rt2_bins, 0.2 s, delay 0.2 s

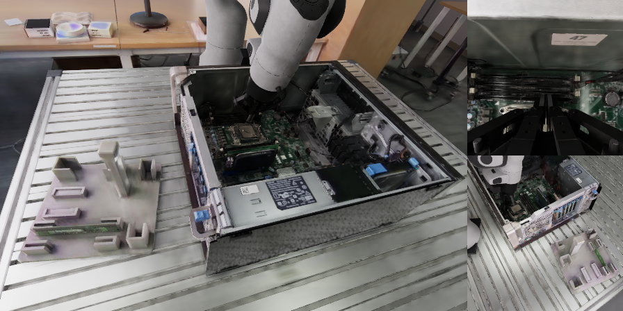R 185 120 58, -28 -15 -95, -49 87 1, 1. Camera 713 127 466, -67 -4 -74, -19 97 12

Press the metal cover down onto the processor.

0 128 128 128 128 128 128 255
